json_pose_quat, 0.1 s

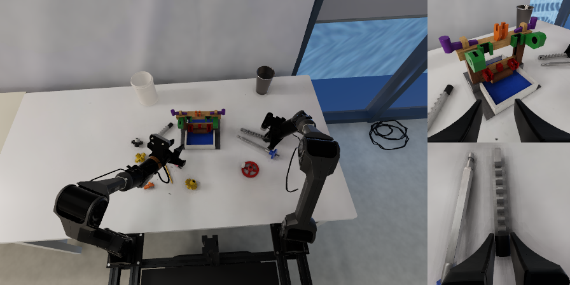R 422 -284 20, 22 40 -89, 87 -49 -1, 18. L 354 104 126, 75 -49 -45, -55 -83 -2, 40. Camera -124 -39 979, 49 0 -87, -5 -100 -3
{"right": {"position": [0.422, -0.284, 0.020], "rotation": [0.121, -0.840, -0.488, -0.202], "gripper": 0.018}, "left": {"position": [0.354, 0.104, 0.126], "rotation": [0.143, 0.812, -0.251, 0.506], "gripper": 0.040}}

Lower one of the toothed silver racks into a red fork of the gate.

{"right": {"position": [0.421, -0.283, 0.042], "rotation": [0.126, -0.841, -0.487, -0.200], "gripper": 0.000}, "left": {"position": [0.354, 0.105, 0.126], "rotation": [0.143, 0.813, -0.250, 0.506]}}
